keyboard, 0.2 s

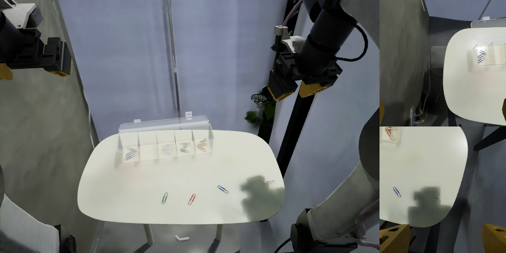R 215 310 466, -11 96 25, 96 3 29, 55. L -296 243 443, -4 86 50, 100 -1 8, 94. Camera 566, 0 65 76, 100 0 0

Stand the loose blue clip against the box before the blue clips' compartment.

R> a15 f20 s5 k2 q3 l1 x13
